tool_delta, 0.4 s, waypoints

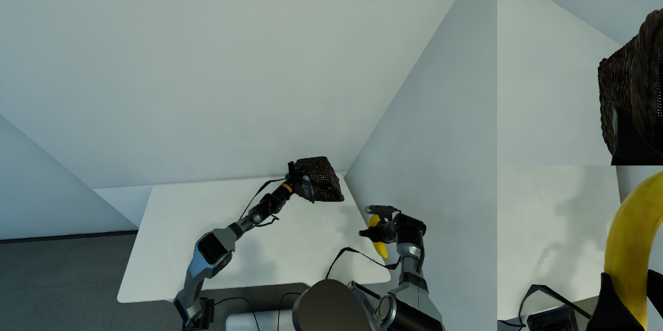R 479 761 268, 15 97 21, 99 -14 -6, 35. L 222 613 490, 71 1 70, 35 86 -37, 13. Camera 962, -3 76 65, 100 3 0

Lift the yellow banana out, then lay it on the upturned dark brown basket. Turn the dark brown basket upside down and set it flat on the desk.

R500500500500500500489 L586522545523524549487
